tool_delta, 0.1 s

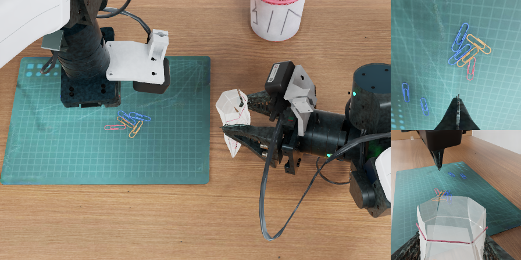R 37 645 390, -92 19 35, 36 2 93, 48. L -147 646 426, 2 99 10, 8 10 -99, 0. Camera 715, -3 87 50, 100 3 0

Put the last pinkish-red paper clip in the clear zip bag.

R500500500500500500495 L499500504497500502522
